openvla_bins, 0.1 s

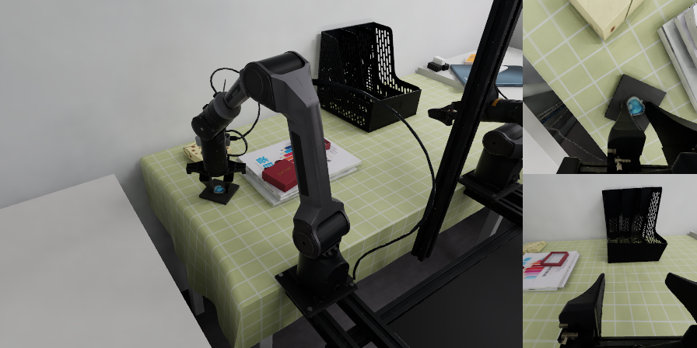R 508 -180 1068, -54 -17 83, 83 -28 48, 100. L -109 33 999, 1 67 74, 100 0 -1, 31. Camera 631, 0 -81 -58

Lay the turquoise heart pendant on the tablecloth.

128 128 128 128 128 128 255 129 126 126 128 128 128 66
